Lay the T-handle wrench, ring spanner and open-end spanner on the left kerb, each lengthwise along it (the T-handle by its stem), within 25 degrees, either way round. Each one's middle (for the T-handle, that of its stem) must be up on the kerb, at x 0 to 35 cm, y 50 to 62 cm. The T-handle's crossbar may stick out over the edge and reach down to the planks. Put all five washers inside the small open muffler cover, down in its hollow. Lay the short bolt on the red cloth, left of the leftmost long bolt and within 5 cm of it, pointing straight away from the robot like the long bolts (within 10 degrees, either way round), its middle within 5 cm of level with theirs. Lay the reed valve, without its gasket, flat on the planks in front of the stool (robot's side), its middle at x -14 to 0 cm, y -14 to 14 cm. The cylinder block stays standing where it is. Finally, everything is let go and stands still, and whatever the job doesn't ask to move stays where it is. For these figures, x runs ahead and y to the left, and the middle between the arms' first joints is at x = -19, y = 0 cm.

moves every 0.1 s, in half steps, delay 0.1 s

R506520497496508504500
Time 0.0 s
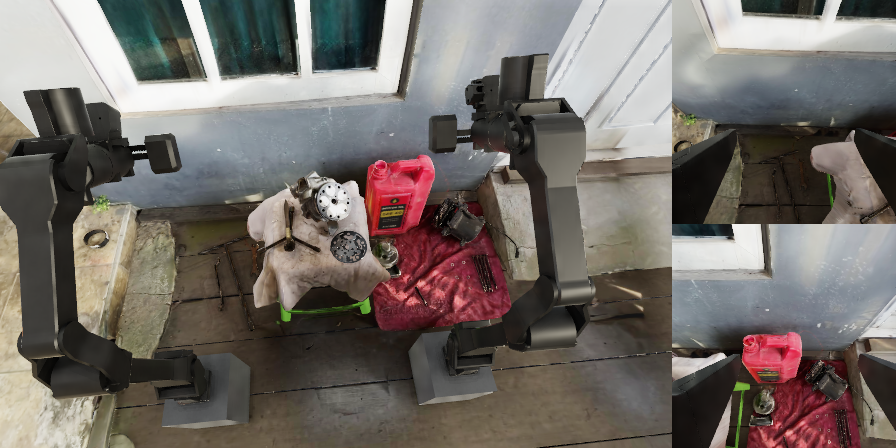C558 R560621380495566575600500507086 L407621365495564577600498508086

R512542495493514507500
R525576490487526511500
R533598487483534515500
R540616483478542518500
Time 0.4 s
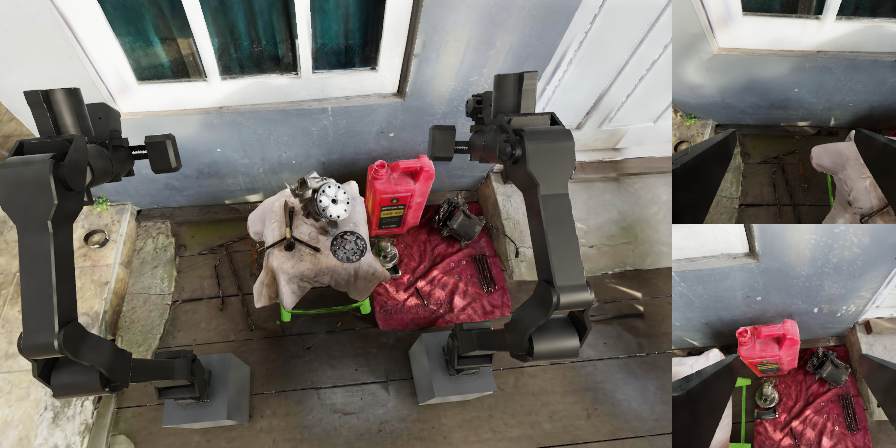C558 R563632378500571571600505495086 L407621365495564577600498508086

R540618481480542518500
R540618483480542518500
R540620483478542518500
R538620483478542518500
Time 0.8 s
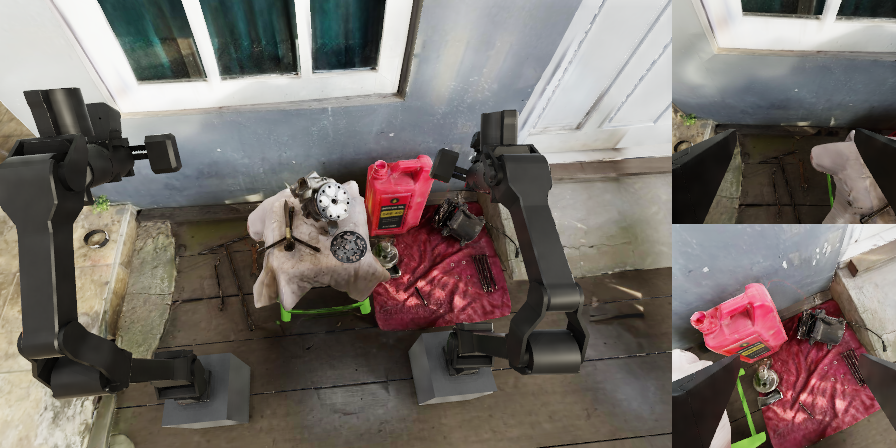C558 R573659374511582556591514460086 L407621365495564577600498508086

R538620483478542518500
R538620483480542518500
R538620481480542518500
R538620483478544520500
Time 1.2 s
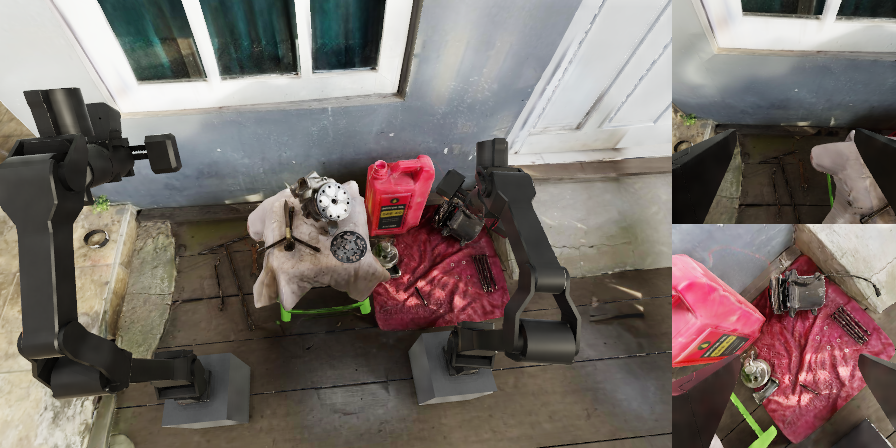C558 R581684369515591539573516433086 L407621365495564577600498508086

R538620483478544520500
R536620483478542520500
R538620481478542518500
R538620483480542518500
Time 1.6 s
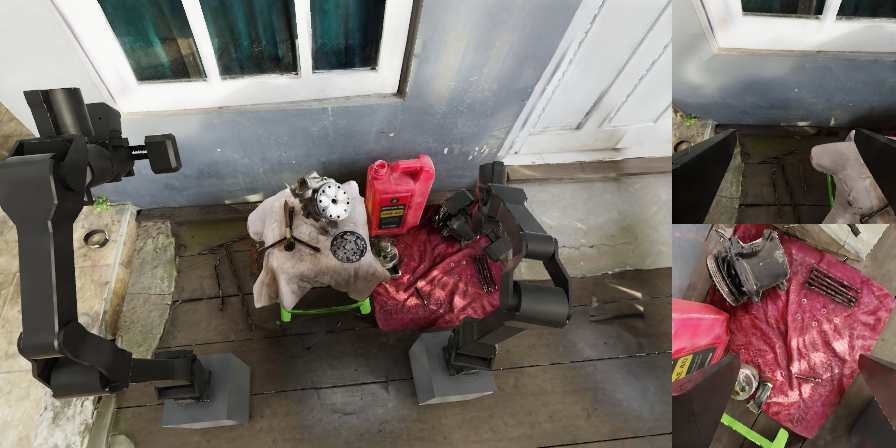C558 R588705366512597522550513415086 L407621365495564577600498508086

R538620483480542518500
R535618485480540518500
R534616483478540518500
R527592488483532515500
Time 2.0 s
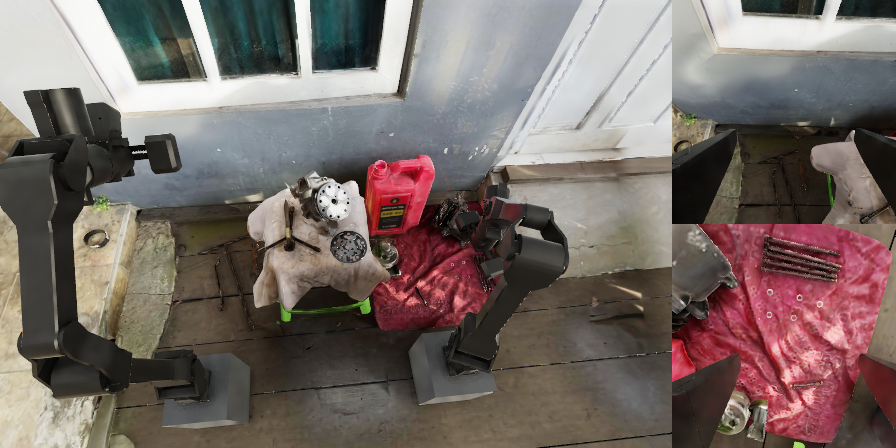C558 R596733360503600502519502402086 L407621365495564577600498508086

R521570492489526511500
R510534497496512506500
R502512500
hold
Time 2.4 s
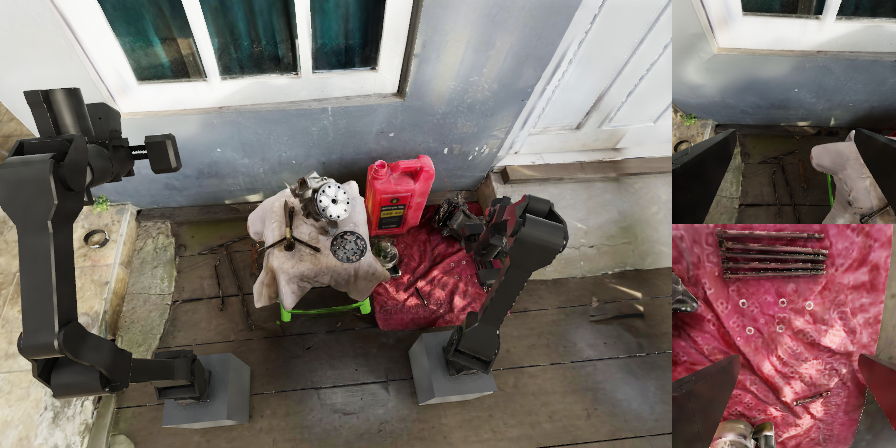C558 R598741359498600497507497400086 L407621365495564577600498508086

hold
hold
hold
R511516493500500500478
R517536483500500500478
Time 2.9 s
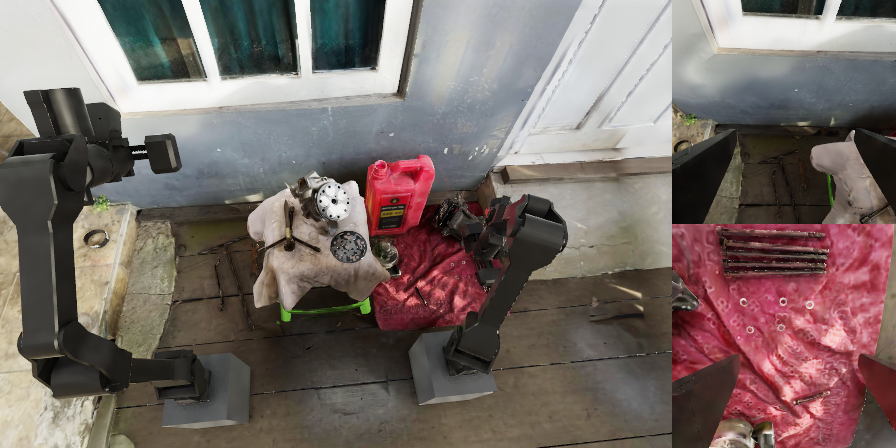C558 R599742359498600497508497400073 L407621365495564577600498508086

R528566474500500500460
R533590471500500500466
R524584478500500500472
R509568489500500500494
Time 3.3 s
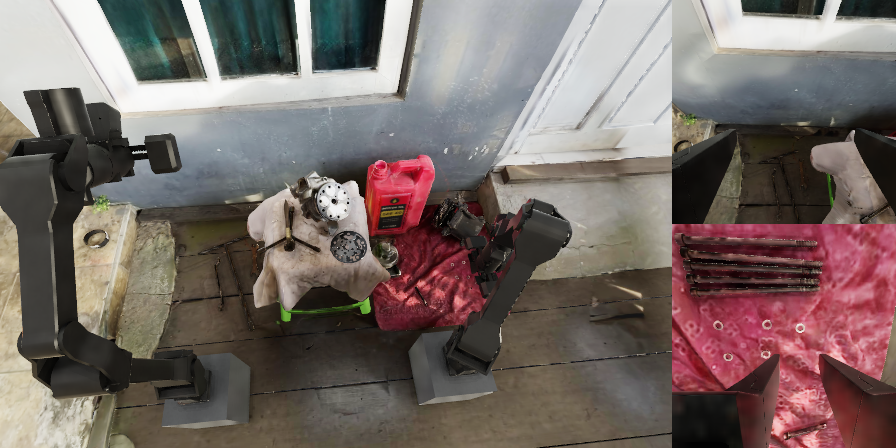C558 R605757354498600498508498400012 L407621365495564577600498508086

R502536498500500500509
R502512500
hold
hold
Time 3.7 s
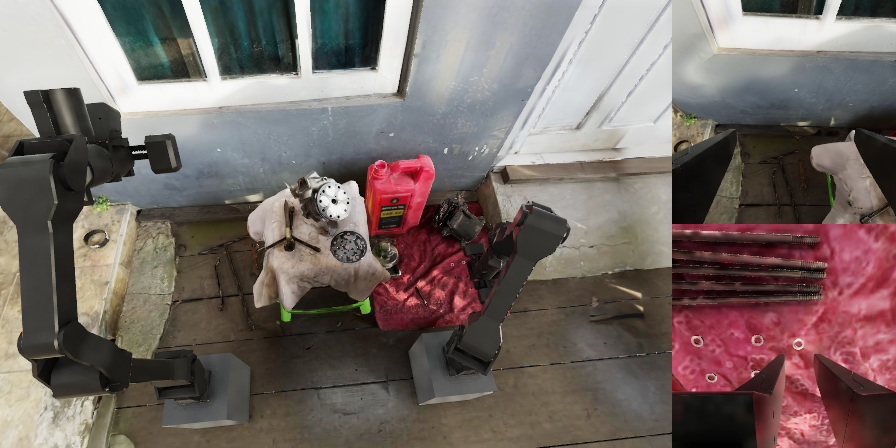C558 R604762353498600497508497400021 L407621365495564577600498508086

hold
R498512498
R500522498
R500530498
R502534500
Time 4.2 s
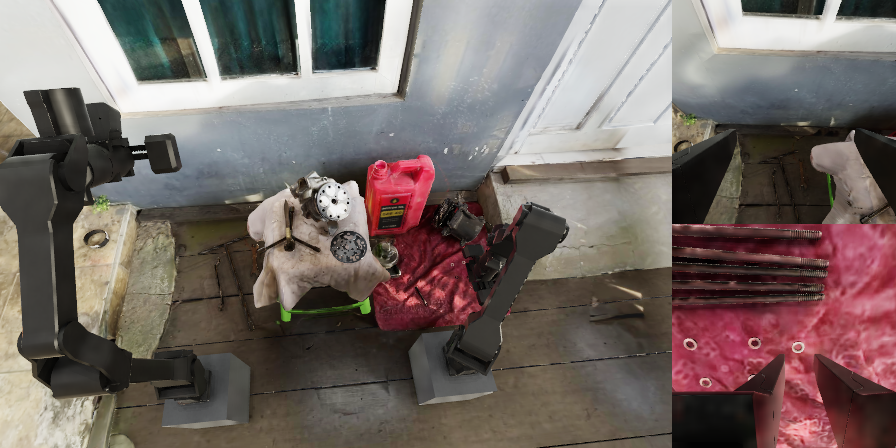C558 R604766353498600497508497400021 L407621365495564577600498508086

R502524500
R502514500
R500508500
R500506502
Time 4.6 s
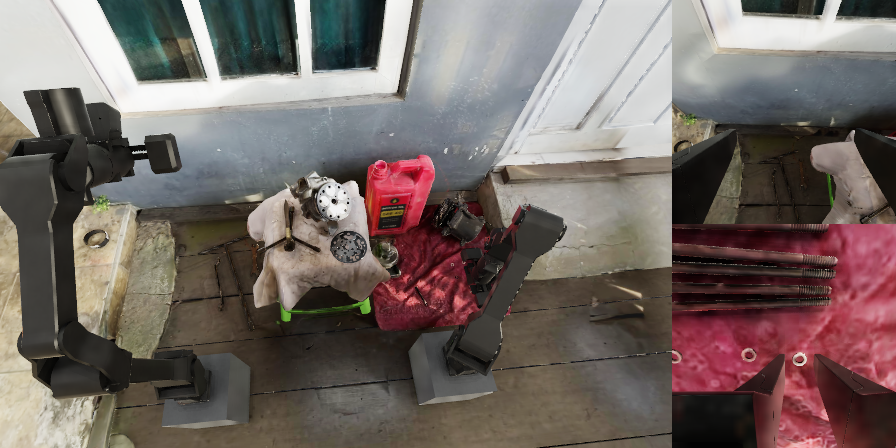C558 R604769352498600497507497400021 L407621365495564577600498508086

R500504500500500500485
R500502500500500500485
R498502496
R500502496
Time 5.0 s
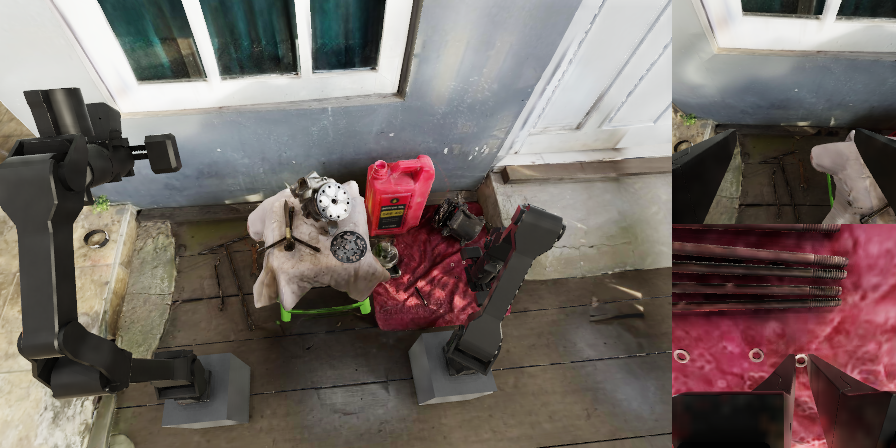C558 R604769354498600499508499400007 L407621365495564577600498508086

R500502496
R500502496
R500502496
R500502496
R500502496
R500502496
R500502496
R498502496
R500502496
R500502496
R498502496
hold
R501502494
R496480496
R492458497
R459440509
R426434518
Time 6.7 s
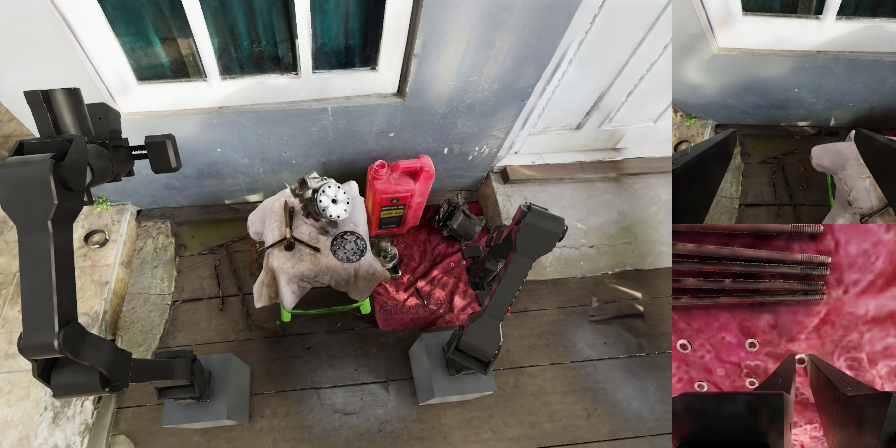C558 R602762353498600497508497400007 L407621365495564577600498508086

R395458525
R381486528
R375500529502498500500
R375498529
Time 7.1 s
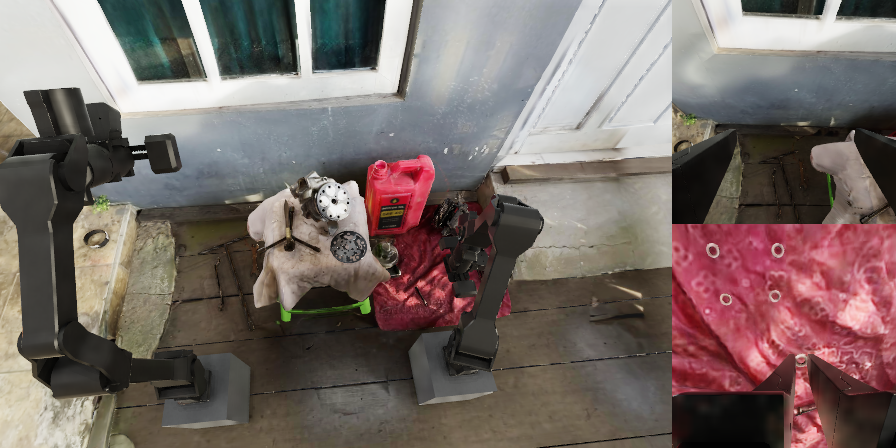C558 R580758358499600497508497400007 L407621365495564577600498508086

R375498529
R375498529
R377498530
R377500528
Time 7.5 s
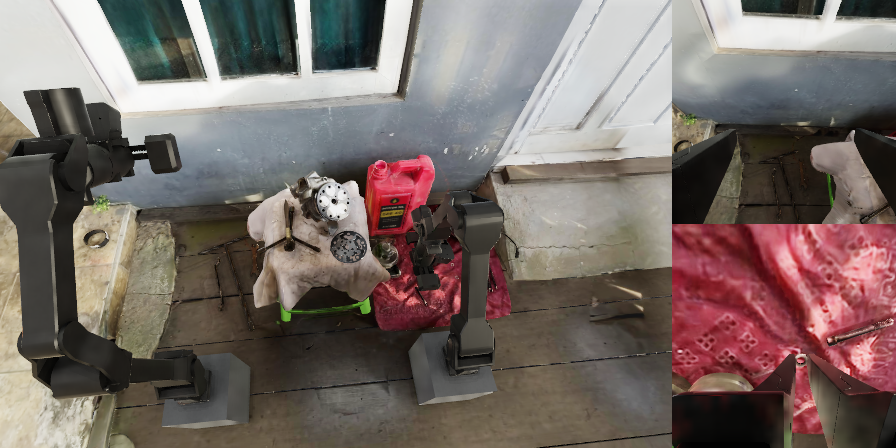C558 R556757364500600497509497400007 L407621365495564577600498508086

R402500522500498500500
R424500516
R463500509
R488500503
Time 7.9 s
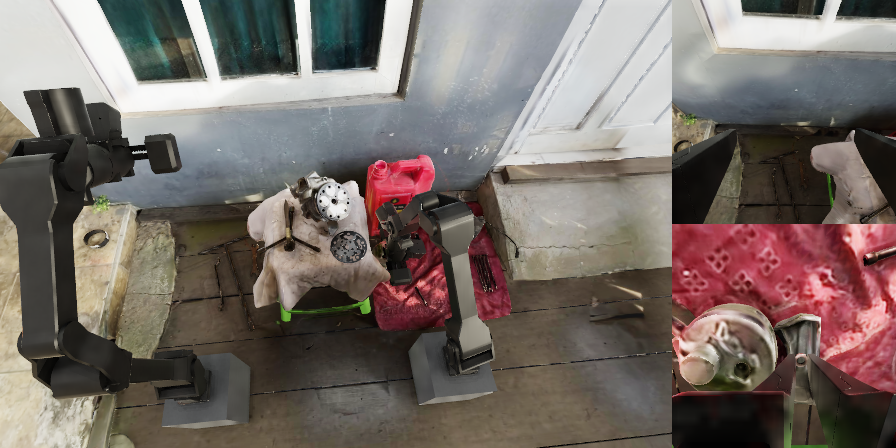C558 R541758367501600497510497401007 L407621365495564577600498508086

hold
hold
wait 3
R494506497
R491516491
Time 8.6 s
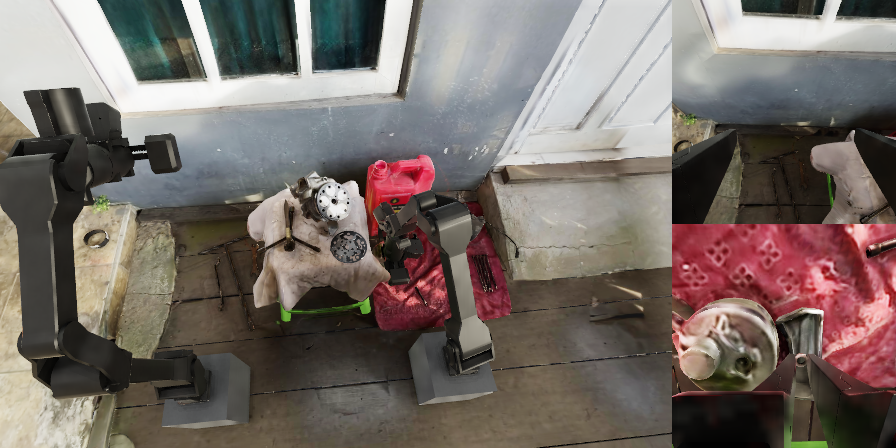C558 R541758367501600497509497400007 L407621365495564577600498508086

R487522487
R487522487
R493512493500500502516
R496504496498500502516
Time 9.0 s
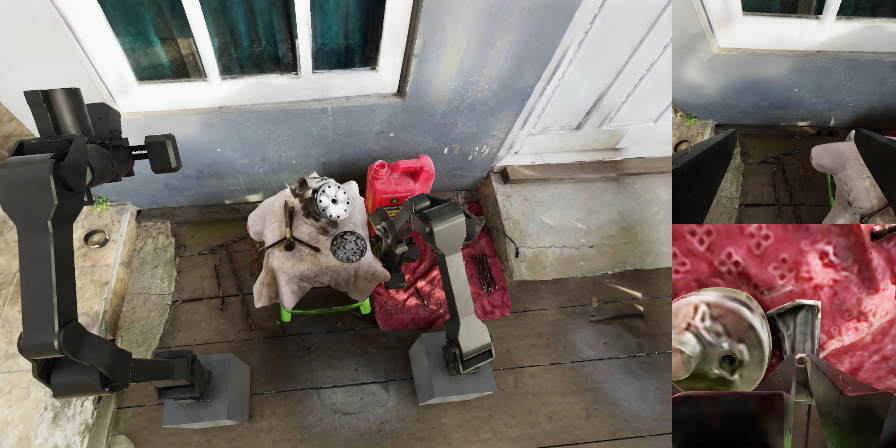C558 R538762365501600497510497401013 L407621365495564577600498508086

R500500500500500500509
hold
hold
hold
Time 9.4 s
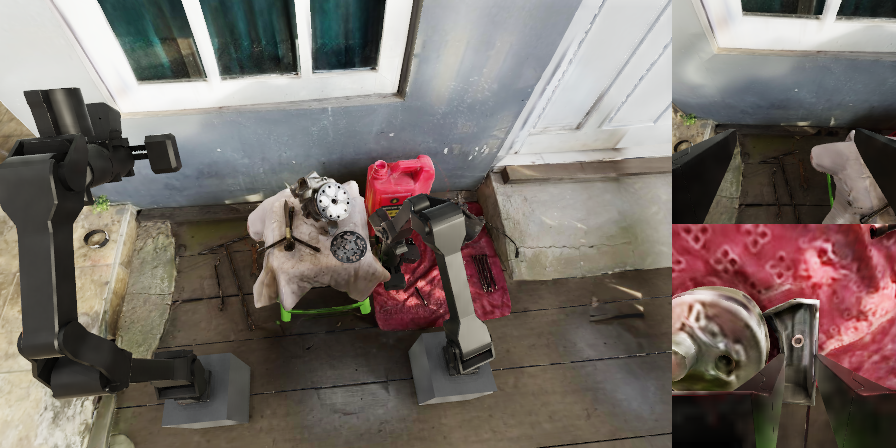C558 R538762365501600497509497400021 L407621365495564577600498508086

hold
R514482497500496500500
R526462496498492500500
R568464498500486500500
R605480495500480500500
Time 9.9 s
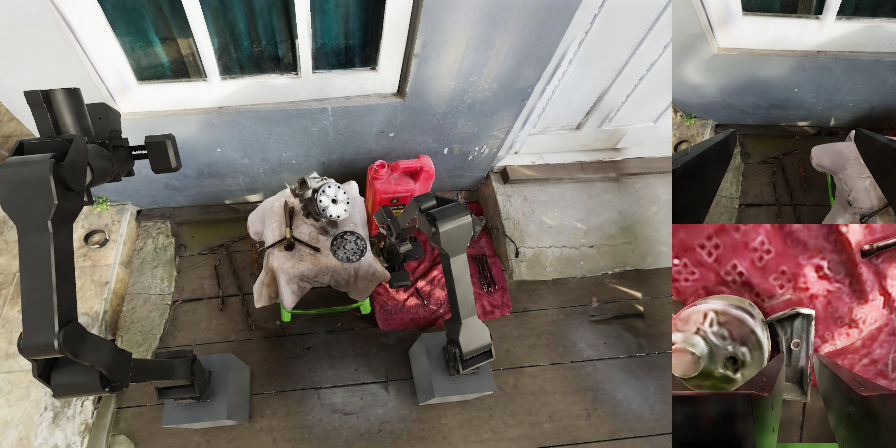C558 R544756364500600496514496401021 L407621365495564577600498508086

R627494493500478500500
R629498493500478500500
R629498493500478500500
R631498495502476500500
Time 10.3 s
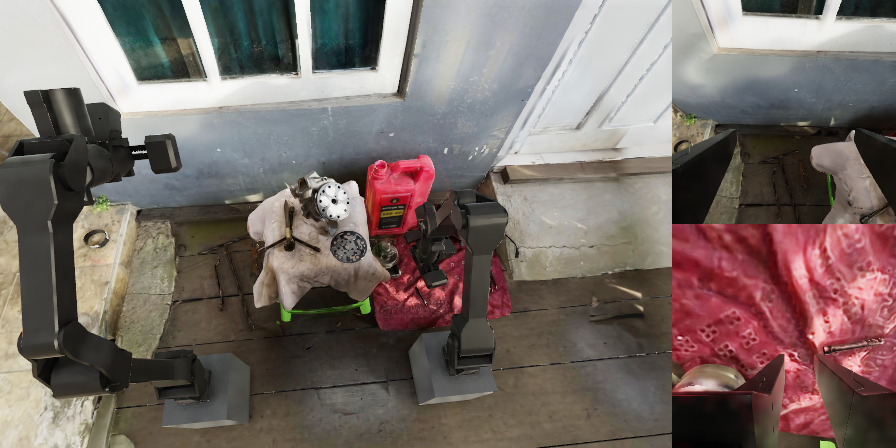C558 R570756363499600496529497404021 L407621365495564577600498508086

R627508495502478500500
R623520495500480500500
R593536498500488500500
R560544497
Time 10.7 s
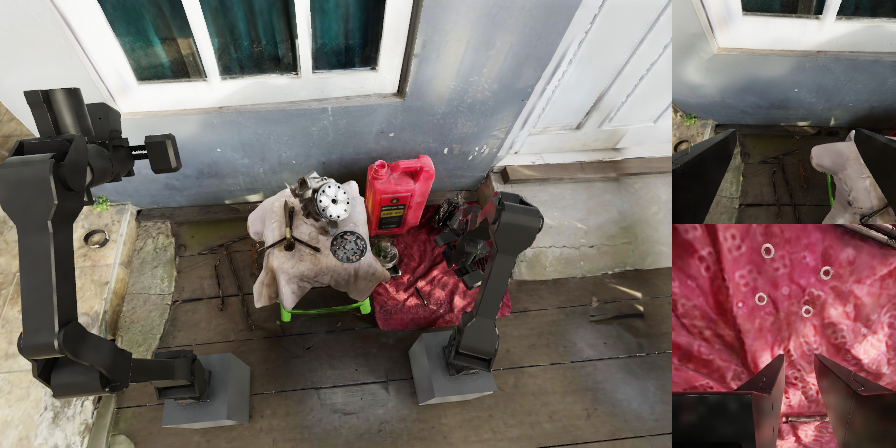C558 R593759362498600497542498409021 L407621365495564577600498508086

R524530498
R508510501
R500500502
hold
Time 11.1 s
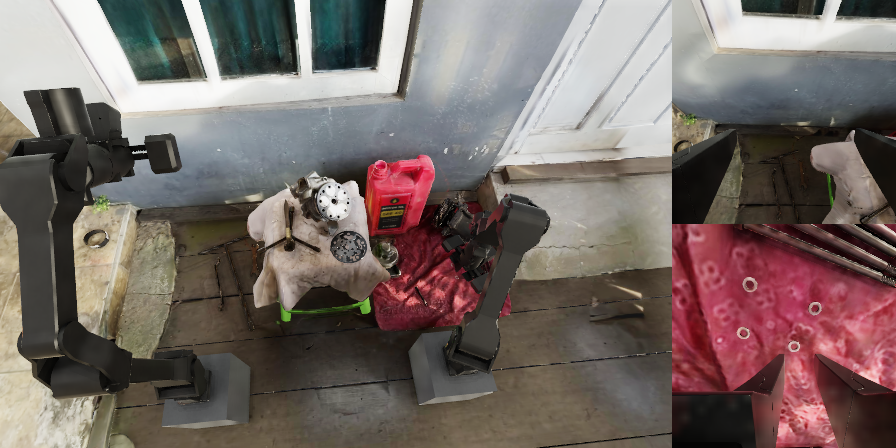C558 R595763362498600497542498409021 L407621365495564577600498508086

hold
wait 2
R500508502
R500516502
R498524502
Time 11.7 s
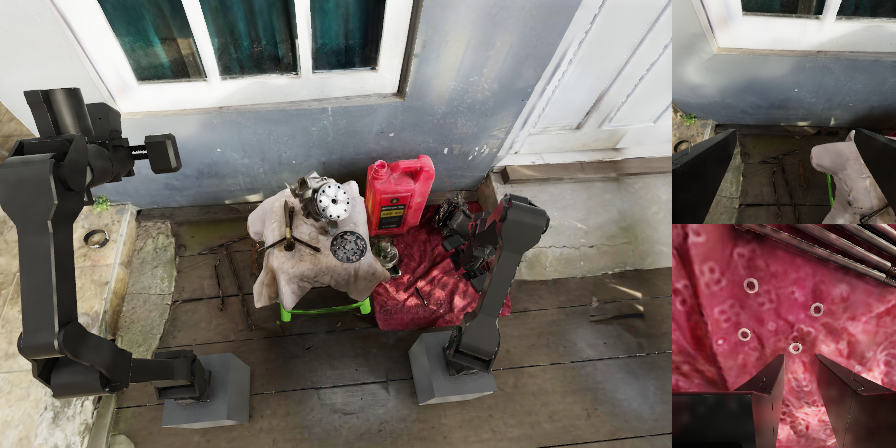C558 R595765362498600497542498409021 L407621365495564577600498508086

R496530500
R496524500
R498514500
R500506500
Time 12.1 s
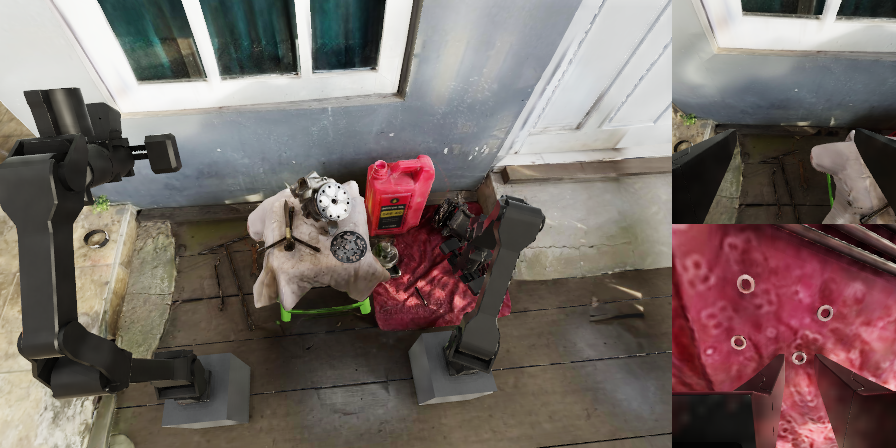C558 R595769362498600497542498409021 L407621365495564577600498508086

R500506500
R500504500500500500485
R500502500500500500485
hold
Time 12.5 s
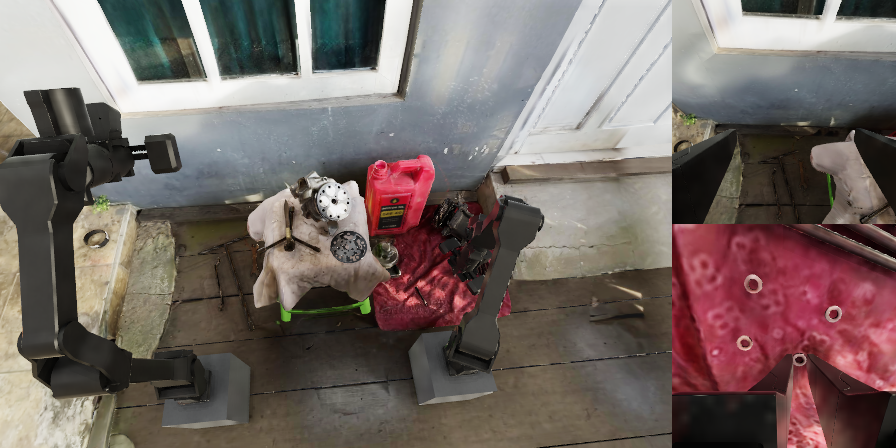C558 R594769364497600498542500409007 L407621365495564577600498508086

R500502496
R500502496
R500502496
R502502496
R503502494
hold
R500502496
R500502496
R500502496
R500502496
R500502496
R503502494
R500502496
R500482496
R500460496
R480434498500504500500
